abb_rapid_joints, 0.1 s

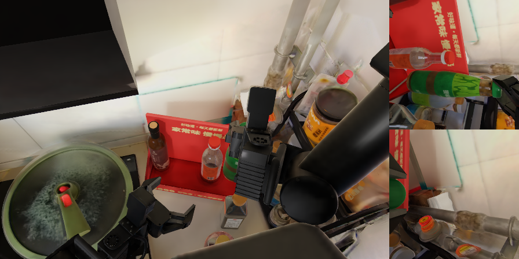R joints 51 -158 -32 -147 -149 -63 -72, 431 -160 358, 72 -30 -63, -38 -92 1, 40. L joints 6 45 -30 -136 32 31 -3, 359 23 242, 57 -75 -35, -80 -60 0, 103. Camera 117 47 924, 51 -13 -85, -23 -97 1
T_ROB_R: MoveAbsJ [50.5,-157.8,-31.7,-147.2,-148.5,-62.5,-71.8], vmax, fine, tool0;
T_ROB_R: g_MoveTo 39.9;
T_ROB_L: MoveAbsJ [5.8,45.4,-30.0,-136.4,32.1,31.1,-2.9], vmax, fine, tool0;
T_ROB_L: g_MoveTo 103.4;

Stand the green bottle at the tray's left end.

T_ROB_R: MoveAbsJ [50.4,-157.8,-31.7,-147.2,-148.1,-62.9,-71.7], vmax, fine, tool0;
T_ROB_R: g_MoveTo 22.1;
T_ROB_L: g_MoveTo 103.7;
